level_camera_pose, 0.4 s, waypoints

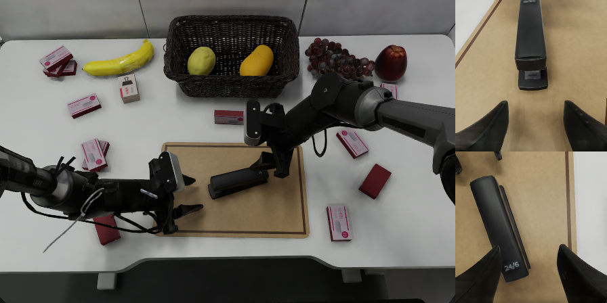R 52 624 311, -51 86 -1, -1 1 100, 52. L -73 666 243, 71 66 24, 28 5 -96, 49. Camera 699, 0 89 45, 100 1 0
R513656328449586499499501600052 L482667311571566524528505404049

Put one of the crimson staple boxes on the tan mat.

R539655347457586528556501583052 L458657327532580551555528421050
